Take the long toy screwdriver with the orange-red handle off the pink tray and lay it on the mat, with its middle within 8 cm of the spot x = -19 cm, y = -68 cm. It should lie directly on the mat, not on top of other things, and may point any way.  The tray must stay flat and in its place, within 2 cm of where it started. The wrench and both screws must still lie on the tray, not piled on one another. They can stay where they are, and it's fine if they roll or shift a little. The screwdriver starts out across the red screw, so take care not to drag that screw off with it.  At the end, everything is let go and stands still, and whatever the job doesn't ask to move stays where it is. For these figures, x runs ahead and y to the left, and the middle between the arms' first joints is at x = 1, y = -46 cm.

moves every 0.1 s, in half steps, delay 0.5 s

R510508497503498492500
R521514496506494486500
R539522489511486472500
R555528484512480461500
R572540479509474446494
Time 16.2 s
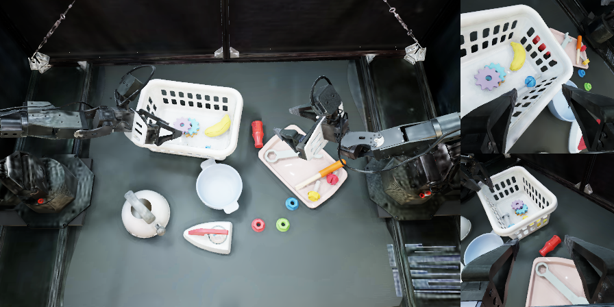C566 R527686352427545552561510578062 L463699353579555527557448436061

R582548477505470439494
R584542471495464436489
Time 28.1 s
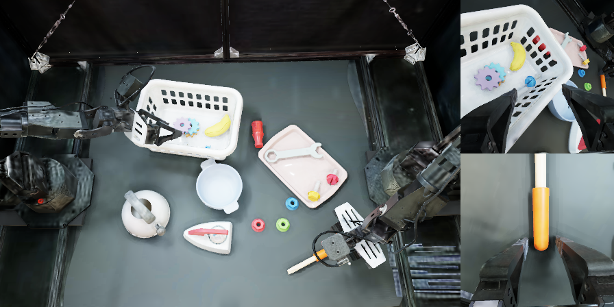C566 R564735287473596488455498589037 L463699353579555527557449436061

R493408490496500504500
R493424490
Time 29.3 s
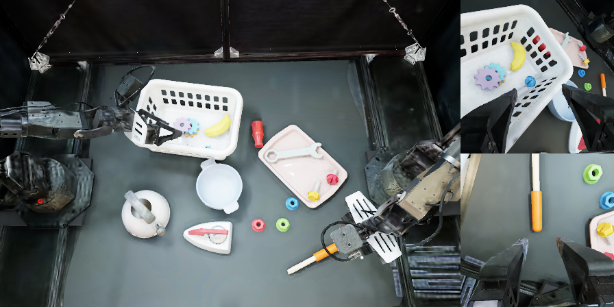C566 R564714288473596489455498589037 L463699353579555527557449436061

R493488490
R492486488
R493488490
R493488490
R492486488
R492486488
R493488490
R492488488
R493488490
R492486488496498504500
R493488490
R492486488
R493488490
R493488490
R493488490
R493488490
R493488490
R494490492
R494490492
R494490492
R494492492
R494490492
R494490492
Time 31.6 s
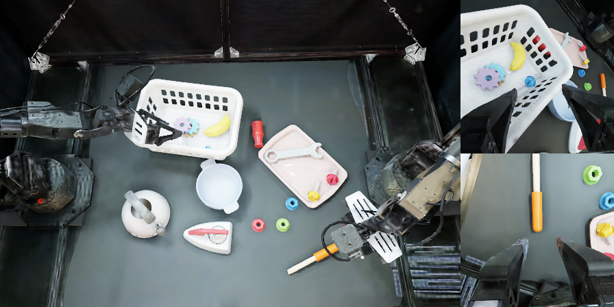C566 R564714288473596489455498589037 L463699353579555527557449436061

R494490492
R494490492
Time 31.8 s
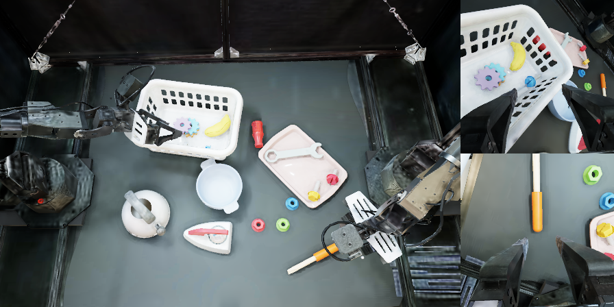C566 R564714288473596489455498589037 L463699353579555527557449436061

R494490492
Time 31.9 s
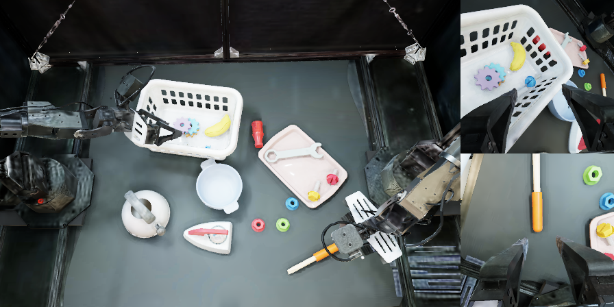C566 R564714288473596488455498589037 L463699353579555527557449436061

done
